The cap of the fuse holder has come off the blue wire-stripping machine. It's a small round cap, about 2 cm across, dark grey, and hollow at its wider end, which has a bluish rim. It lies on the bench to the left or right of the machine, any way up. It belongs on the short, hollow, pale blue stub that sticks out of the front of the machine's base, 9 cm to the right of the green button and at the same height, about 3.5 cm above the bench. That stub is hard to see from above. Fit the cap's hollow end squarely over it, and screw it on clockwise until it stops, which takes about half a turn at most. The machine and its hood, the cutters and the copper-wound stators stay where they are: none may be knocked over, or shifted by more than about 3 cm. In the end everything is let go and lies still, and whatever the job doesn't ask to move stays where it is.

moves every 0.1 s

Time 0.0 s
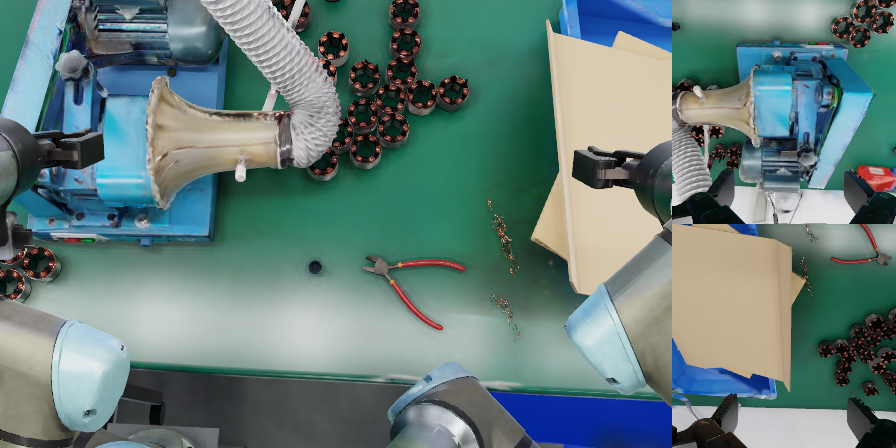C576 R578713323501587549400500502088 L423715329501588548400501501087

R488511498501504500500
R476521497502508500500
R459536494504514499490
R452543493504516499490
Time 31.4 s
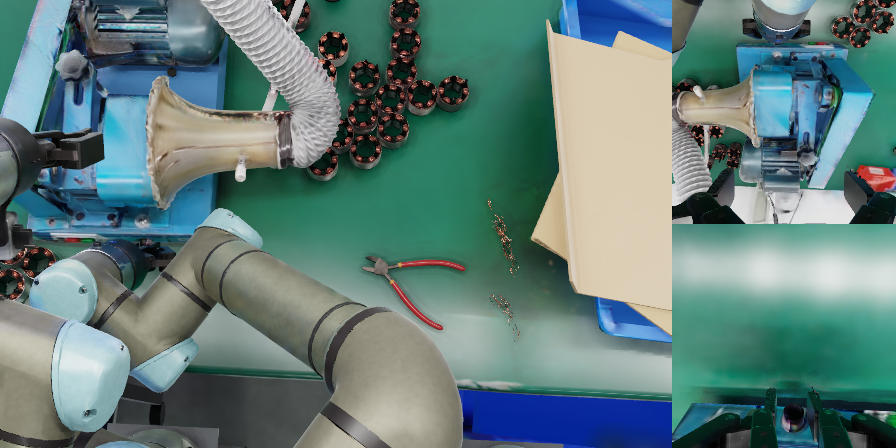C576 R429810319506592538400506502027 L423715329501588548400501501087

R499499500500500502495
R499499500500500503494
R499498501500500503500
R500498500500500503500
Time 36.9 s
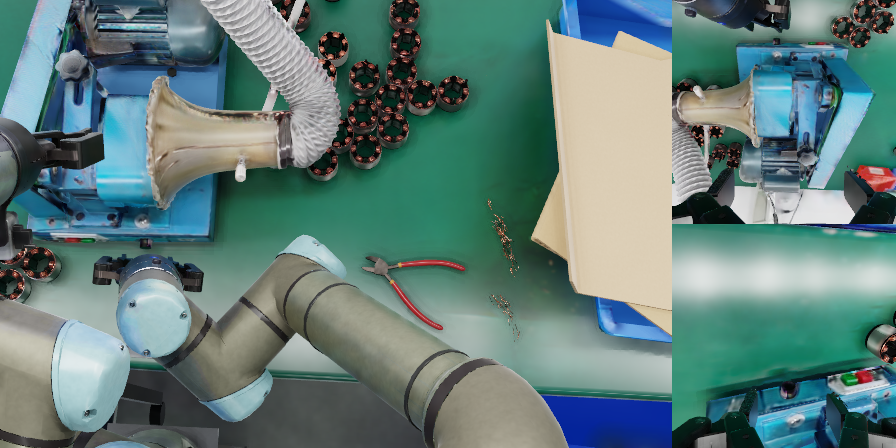C576 R433793310474589538404471502059 L423715329501588548400501501087

hold
hold
hold
hold
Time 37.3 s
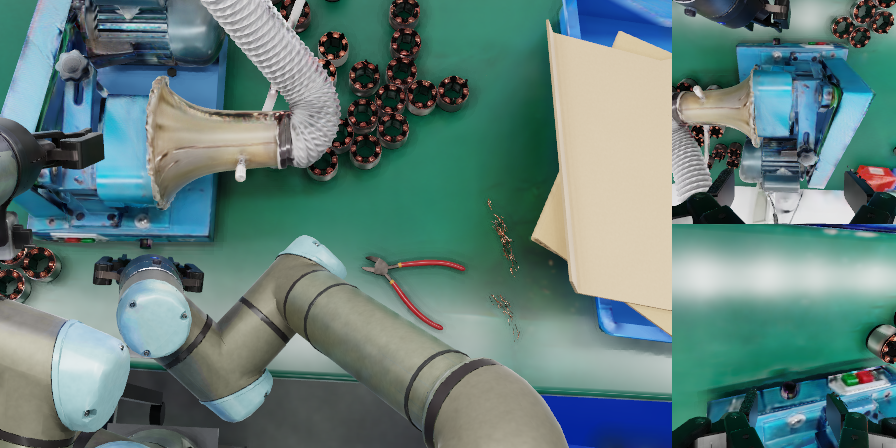C576 R433793310474589538404471502059 L423715329501588548400501501087

hold
hold
hold
hold
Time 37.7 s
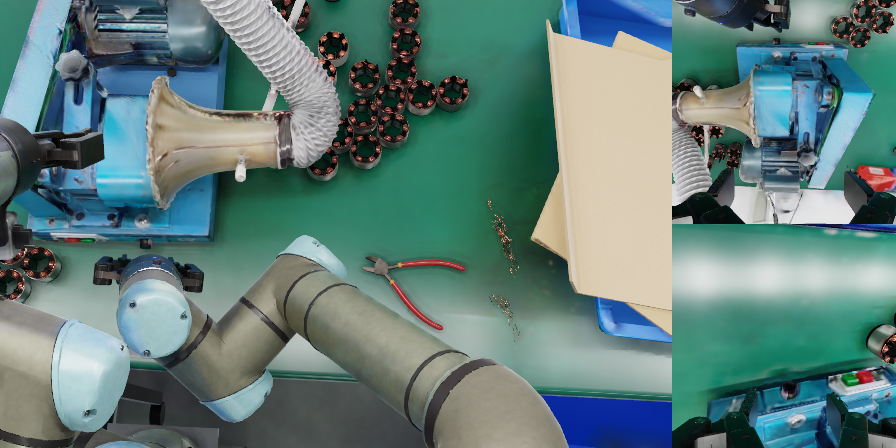C576 R433793310474589538404471502059 L423715329501588548400501501087

done
